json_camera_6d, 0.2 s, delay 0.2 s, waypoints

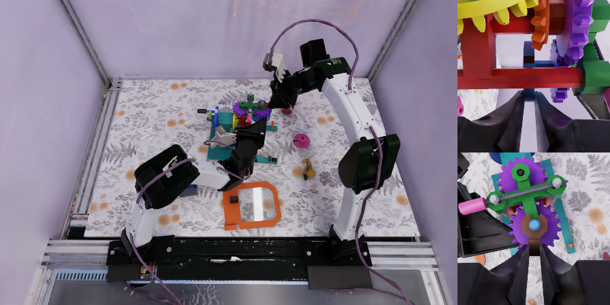R 134 -158 921, -74 13 66, 33 -79 52, 14. L 111 -101 971, 16 -83 53, -1 -54 -84, 10. Camera 965, -1 -51 -86
{"right": {"position": [0.134, -0.158, 0.921], "rotation": [-0.590, -0.598, -0.542, 0.326, -0.791, 0.517], "gripper": 0.014}, "left": {"position": [0.111, -0.101, 0.971], "rotation": [-0.988, -0.125, 0.096, -0.014, -0.539, -0.842], "gripper": 0.010}}

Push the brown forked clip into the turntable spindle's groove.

{"right": {"position": [0.141, -0.158, 0.925], "rotation": [-0.595, -0.596, -0.540, 0.330, -0.793, 0.512], "gripper": 0.041}, "left": {"position": [0.111, -0.097, 0.976], "rotation": [-0.987, -0.128, 0.096, -0.012, -0.540, -0.842], "gripper": 0.000}}
